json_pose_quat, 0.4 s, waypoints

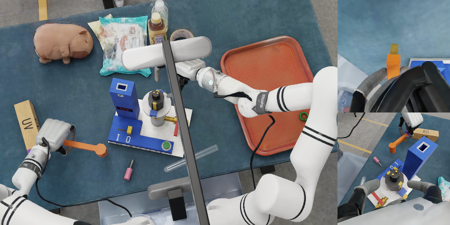R 400 -41 283, -24 66 -71, 94 35 1, 48, tips 0 89 132, -12 131 153, -14 79 83, -30 81 74, -49 81 77. L 346 279 101, -19 -43 -88, 92 -40 0, 17, tips 3 94 119, 26 112 142, 27 71 84, 38 79 72, 51 86 60. Camera -53 46 1417, 31 -7 -95, -22 -98 0
{"right": {"position": [0.400, -0.041, 0.283], "rotation": [0.313, -0.525, -0.760, -0.221], "gripper": 0.048, "thumb": [0.000, 0.089, 0.132], "index": [-0.012, 0.131, 0.153], "middle": [-0.014, 0.079, 0.083], "ring": [-0.030, 0.081, 0.074], "little": [-0.049, 0.081, 0.077]}, "left": {"position": [0.346, 0.279, 0.101], "rotation": [0.132, 0.812, 0.531, -0.203], "gripper": 0.017, "thumb": [0.003, 0.094, 0.119], "index": [0.026, 0.112, 0.142], "middle": [0.027, 0.071, 0.084], "ring": [0.038, 0.079, 0.072], "little": [0.051, 0.086, 0.060]}}

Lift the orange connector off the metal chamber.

{"right": {"rotation": [0.312, -0.525, -0.760, -0.221], "gripper": 0.046}, "left": {"position": [0.339, 0.293, 0.070], "rotation": [0.134, 0.810, 0.535, -0.201], "gripper": 0.000}}
